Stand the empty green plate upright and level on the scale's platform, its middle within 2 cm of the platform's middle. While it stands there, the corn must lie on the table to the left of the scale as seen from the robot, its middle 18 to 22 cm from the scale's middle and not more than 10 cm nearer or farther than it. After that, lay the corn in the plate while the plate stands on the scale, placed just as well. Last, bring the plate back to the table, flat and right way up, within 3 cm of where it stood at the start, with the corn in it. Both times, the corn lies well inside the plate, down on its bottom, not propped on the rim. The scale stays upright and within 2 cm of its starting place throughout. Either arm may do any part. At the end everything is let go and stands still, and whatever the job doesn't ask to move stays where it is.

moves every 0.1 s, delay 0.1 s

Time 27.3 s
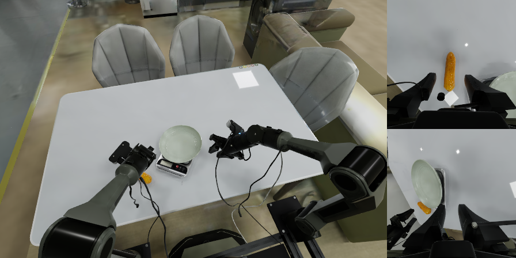C556 R520673337446583516579556476025 L442674322466591523555500583060

L498509500
L497517500499501501500
L495530500
L493542501
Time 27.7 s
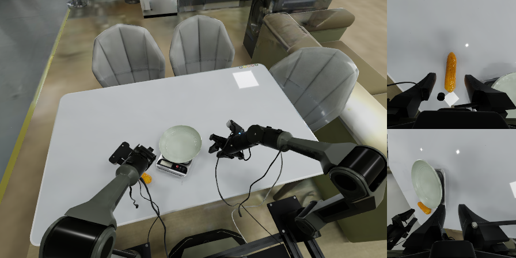C556 R520673337446583516579556476025 L442676322464591522555501583060

L495533501
L495530501
L494528501
L493529501
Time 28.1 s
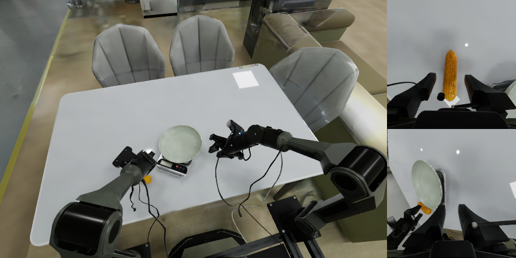C556 R520673337446583517579556476025 L441686323465591523557501582060

L494527501
L496518499499499499460
L497511498499499499460
L498506496499499499460
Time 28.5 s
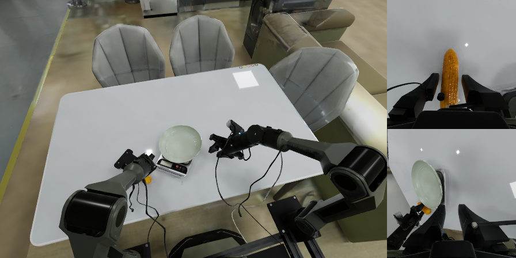C556 R520673337446583517579556476025 L440692324465591524557501582040

L498505496499499500467
L498505495498499500468
L498505495498499499468
L498505495498499499468
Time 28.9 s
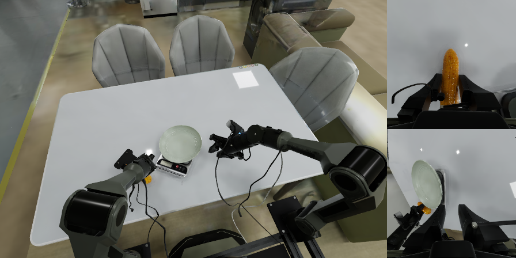C556 R520673337446583517579556476025 L439693325465590524557500582032

L499498496
L499491496
L499479496
L499468497
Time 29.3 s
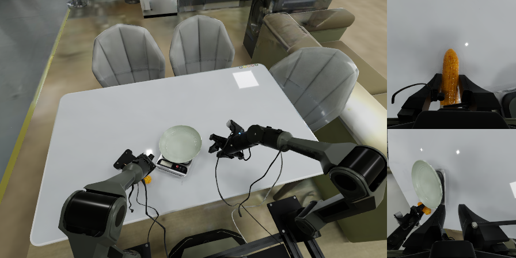C556 R520673337446583517579556476025 L439692324465591523557501582032

L499466500
L500470501
L500481501
L500488502
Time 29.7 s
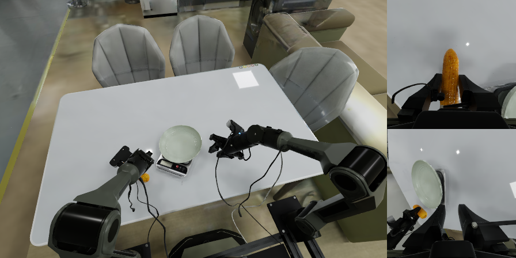C556 R520673337446583517579556476025 L439684323465591521556502583032

L500492503
L501493504
L501493504
L501493504
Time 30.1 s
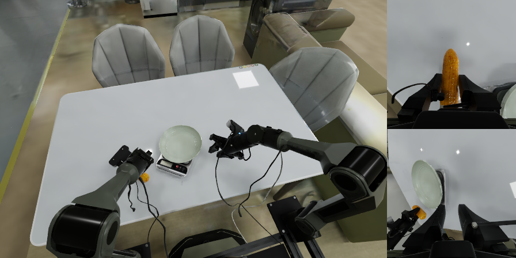C556 R520673337446583517579556476025 L439683322465591521556503583032

L500495503
L500497502
hold
hold
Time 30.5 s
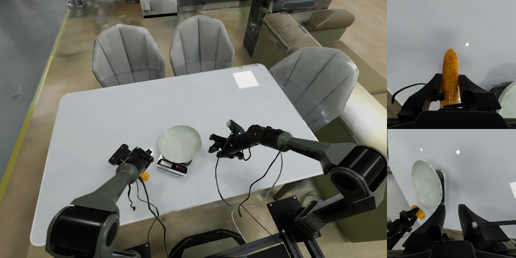C556 R520673337446583517579556476025 L439682323465591522556502583032

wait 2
L506497504501503500490
L512494509501507500490
L521490517501512500490
L530487523501517500490
L525490518501514500490
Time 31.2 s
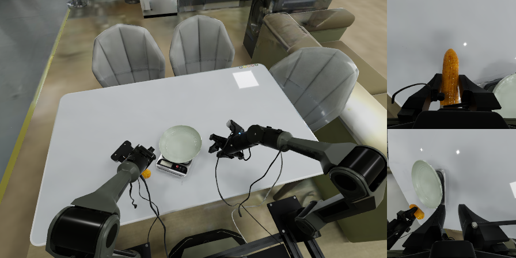C556 R520673337446583517579556476025 L442679327467591526562500578032

L527492518500515501490
L529492520500516501490
L529492520500515500490
L531490522501516500490
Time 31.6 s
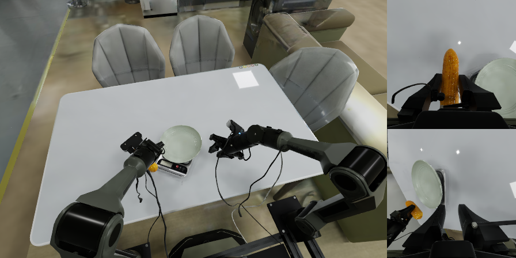C556 R520673337446583517579556476025 L450676332470590531572500569032

L533489523501517500490
L532489523501516500490
L534487525502516500490
L536486526502516499490
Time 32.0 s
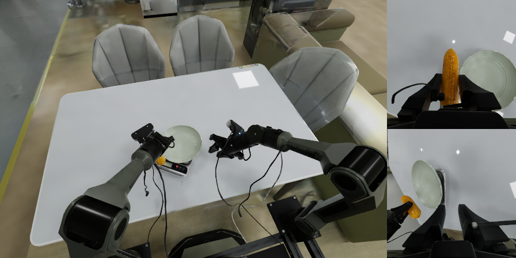C556 R520673337446583517579556476025 L460672340476590536584500554032

L536486526502517499490
L538487527503517499490
L539488528503517499490
L537489526503515499490
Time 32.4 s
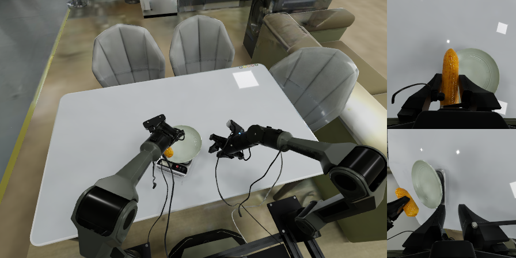C556 R520673337446583517579556476025 L470668348483590539592500540032

L536497526504515498490
L536506526504514498490
L530516522504511498490
L525521518505508497490
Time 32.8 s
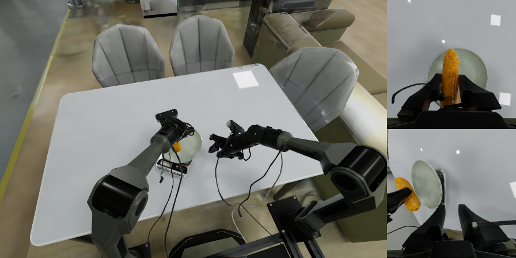C556 R520673337446583517579556476025 L479671355488591540596502527032

L518519513505505496490
L513517510506503496490
L510509507505502497490
L509502507505502497490
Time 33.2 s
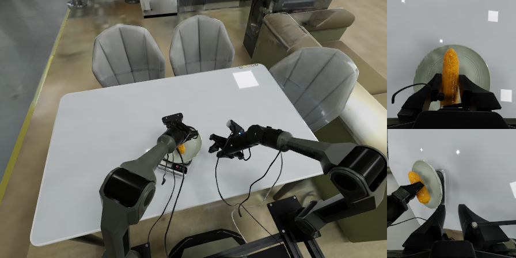C556 R520673337446583517579556476025 L482680357490591540597501523032

L509497506505502497490
L509495506506502497490
L508495506506502497528
L508496505505502497528
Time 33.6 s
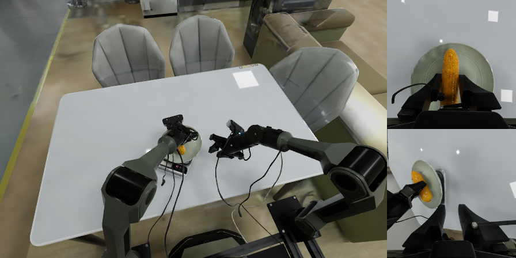C556 R520673337446583517579556476025 L482682357490591540597501522033

L509493505505502497524
L508491505505502497506
L508481502504501497500
L509470499504502497500
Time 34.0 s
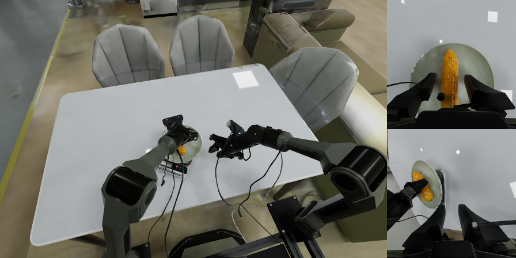C556 R520673337446583517579556476025 L482682357490591541598501522059

L498461496504499498500
L489455494504497498500
L487461495504496498500
L477473496503494498508
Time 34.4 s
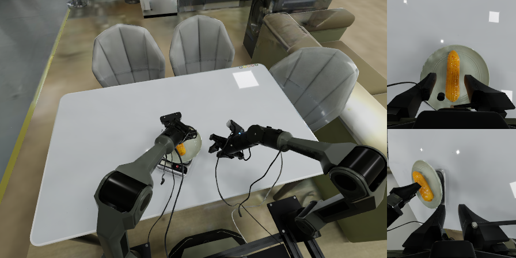C556 R520673337446583517579556476025 L480674355488591540597502524059

L468483497502492498508
L462489497502491499505
R495499505 L464492497501491499500
R491498509 L469493497502492499500
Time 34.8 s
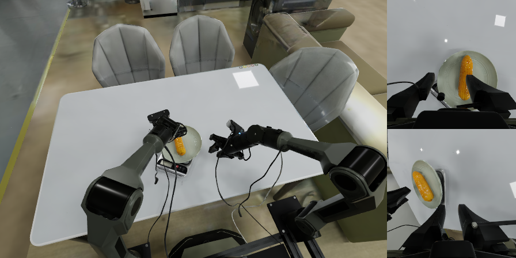C556 R520673337446583517579556476025 L469670353484591537594503534066

R491498509 L482493499502495499500
R488496510 L493494501503498498500
R487496510 L500494502503500498500
R486495511 L503493503504501498500
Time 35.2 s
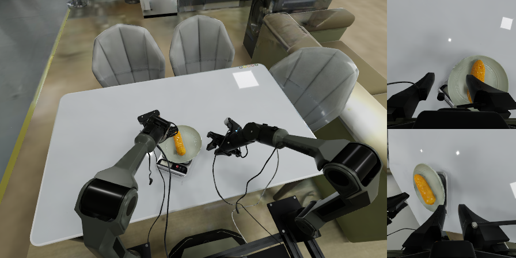C556 R517673341447583517579556475025 L462670352481592535592504540066

R488495509 L504493503504501498500
R490495506 L504494503504501499500
R491495505 L503495503503501499500
R492495505499498501500 L503497503
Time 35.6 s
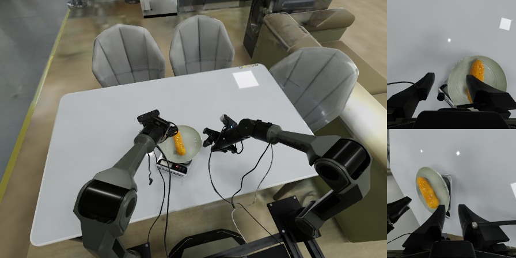C556 R514673344447583517579556475025 L462669352482592536592503539066

R492495505 L501498502
R492494505 L501499502
R493494503
R496494501
